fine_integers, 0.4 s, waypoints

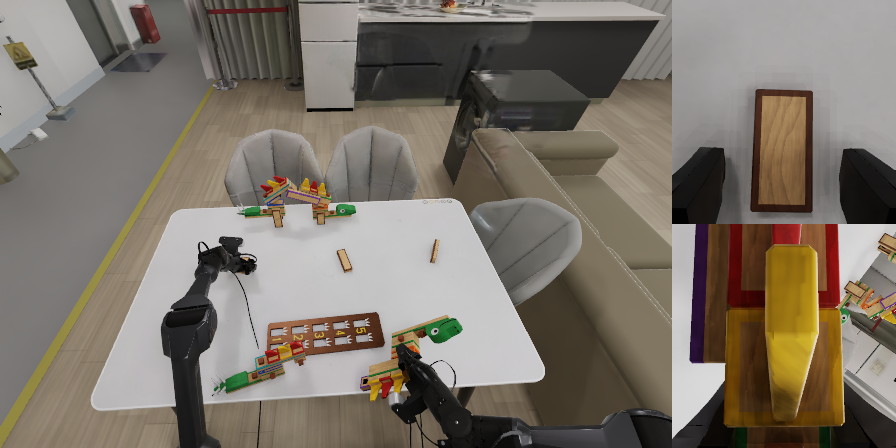R 202 -167 146, 82 19 -54, 34 58 74, 31. L 583 329 16, 48 -10 -87, -20 -98 0, 61. Camera -68 23 907, 69 -3 -72, -5 -100 0
20243,-16681,14633,9001,20425,7352,3122,58318,32865,1555,29787,-2931,7751,6062

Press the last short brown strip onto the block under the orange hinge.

20245,-16672,14643,9003,20427,7346,1,58786,32871,1744,29713,-2900,7991,6090
